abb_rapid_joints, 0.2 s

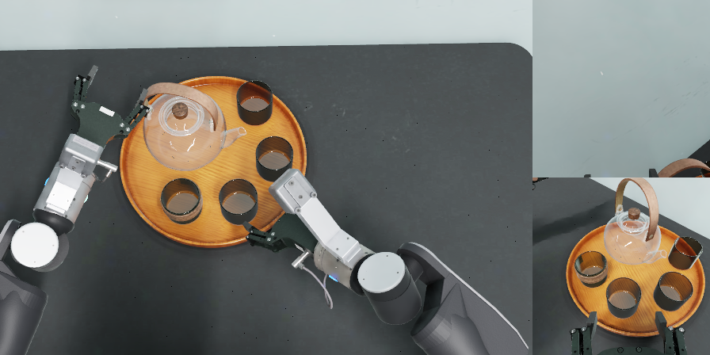R joints 20 36 -44 -114 43 43 -7, 444 5 130, 58 58 -57, 70 -71 0, 69. L joints -12 38 21 -90 -17 -5 -1, 602 231 228, 95 -32 3, -28 -88 -38, 70. Camera 91 5 1083, 39 0 -92, 1 -100 0
T_ROB_R: MoveAbsJ [19.8,36.1,-43.9,-113.7,42.9,43.3,-6.9], vmax, fine, tool0;
T_ROB_R: g_MoveTo 69.3;
T_ROB_L: MoveAbsJ [-12.0,38.4,21.5,-90.3,-16.7,-5.0,-0.7], vmax, fine, tool0;
T_ROB_L: g_MoveTo 70.4;

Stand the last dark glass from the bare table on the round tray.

Stop;
